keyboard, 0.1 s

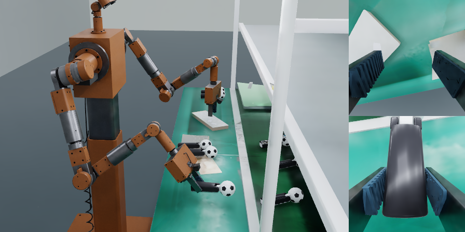R 98 803 1411, 61 77 -20, -31 0 -95, 41. L 209 755 2134, -1 100 0, -38 0 -93, 62. Camera 875, 0 34 94, 100 0 0

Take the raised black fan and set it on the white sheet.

R> a2 r3 w27 q2 x41 L> a7 r4 s24 q3
